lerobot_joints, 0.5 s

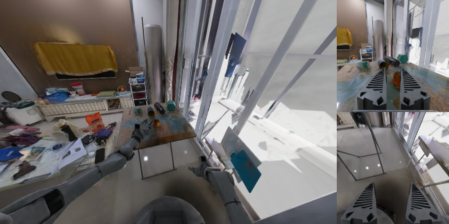R joints -67 0 0 -102 0 -53 0, 455 -233 -189, 53 0 -85, 0 -100 0, 119. L joints 40 41 42 -89 -42 -12 17, 706 170 113, 97 -22 -12, -22 -97 2, 49. Base. Camera 49 22 645, 83 -2 -55, -1 -100 2
{"right_j1.pos": -66.6, "right_j2.pos": -0.4, "right_j3.pos": 0.2, "right_j4.pos": -102.0, "right_j5.pos": 0.3, "right_j6.pos": -53.3, "right_j7.pos": 0.1, "right_grip.pos": 99, "left_j1.pos": 39.7, "left_j2.pos": 41.3, "left_j3.pos": 41.7, "left_j4.pos": -89.1, "left_j5.pos": -42.4, "left_j6.pos": -12.2, "left_j7.pos": 17.3, "left_grip.pos": 41, "forward.pos": 0.0, "left.pos": 0.0, "turn_left.pos": 0.0}

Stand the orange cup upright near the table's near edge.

{"right_j1.pos": -66.6, "right_j2.pos": -0.4, "right_j3.pos": 0.2, "right_j4.pos": -102.0, "right_j5.pos": 0.3, "right_j6.pos": -53.3, "right_j7.pos": 0.1, "right_grip.pos": 99, "left_j1.pos": 42.8, "left_j2.pos": 46.5, "left_j3.pos": 39.9, "left_j4.pos": -97.7, "left_j5.pos": -44.2, "left_j6.pos": -9.5, "left_j7.pos": 19.9, "left_grip.pos": 82, "forward.pos": 0.0, "left.pos": 0.0, "turn_left.pos": 0.0}
